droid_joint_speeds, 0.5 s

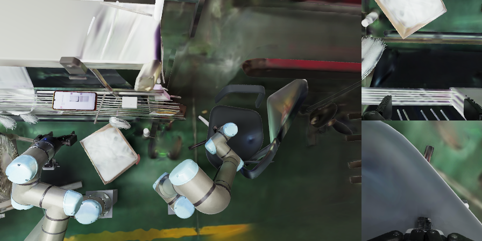R joints 42 -77 126 -143 -91 7, 412 -509 409, 4 -5 -100, 81 58 0, 1. L joints 72 -127 111 -104 -82 -14, 375 311 817, 50 0 -86, 1 100 0, 87. Camera 232 -97 1800, 20 -12 -97, -3 -99 11

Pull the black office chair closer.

[0.03, -0.05, 0.07, -0.02, 0.00, 0.03, 0.99, 0.00, 0.00, 0.00, 0.00, 0.00, 0.00, 0.00]
